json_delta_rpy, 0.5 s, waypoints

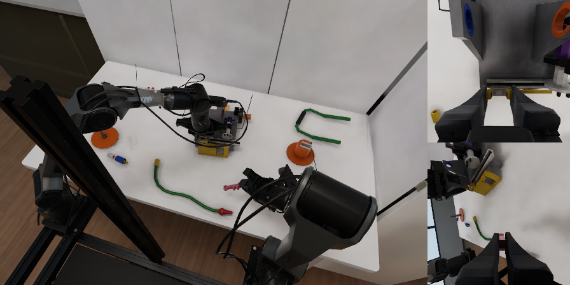R 194 -185 98, 39 69 -61, -16 -60 -79, 9. L 346 -6 76, 17 2 -99, 12 -99 1, 32. Camera -159 -195 799, 55 16 -82, 29 -96 0

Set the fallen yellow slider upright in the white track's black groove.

{"right": {"position": {"x": 0.2, "y": -0.1, "z": 0.0}, "grip": 0.00}, "left": {"position": {"x": -19.9, "y": -8.8, "z": 29.1}, "rotation": {"roll": 2.1, "pitch": -13.0, "yaw": 0.0}, "grip": 0.00}}
